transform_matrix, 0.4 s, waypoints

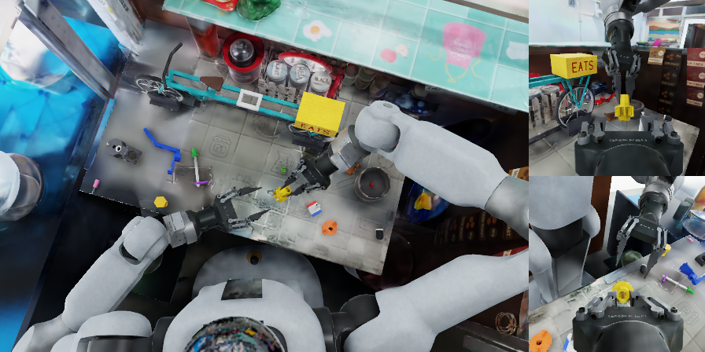R 296 -106 182, -30 64 -70, 80 57 18, 20. L 280 -47 176, 29 -93 -25, -95 -31 6, 58. Camera 160 -41 1182, 17 -1 -98, -6 -100 0
right matrix: -0.515 0.802 -0.302 0.296 0.512 0.571 0.642 -0.106 0.688 0.176 -0.704 0.182; gripper: 0.020
left matrix: 0.137 -0.947 0.290 0.280 -0.214 -0.314 -0.925 -0.047 0.967 0.065 -0.245 0.176; gripper: 0.058

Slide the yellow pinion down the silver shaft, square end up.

right matrix: -0.513 0.800 -0.310 0.298 0.503 0.573 0.647 -0.104 0.696 0.176 -0.696 0.182; gripper: 0.006
left matrix: 0.136 -0.947 0.290 0.282 -0.212 -0.314 -0.926 -0.056 0.968 0.065 -0.244 0.173
